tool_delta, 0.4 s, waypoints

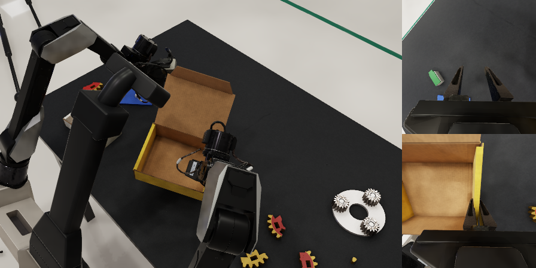R 23 859 590, 0 83 56, 95 17 -26, 9. L -82 870 922, 73 68 7, -8 19 -98, 46. Camera 964, 0 76 65, 100 0 0

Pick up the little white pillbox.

R512504476518523477491 L470454504517493472501
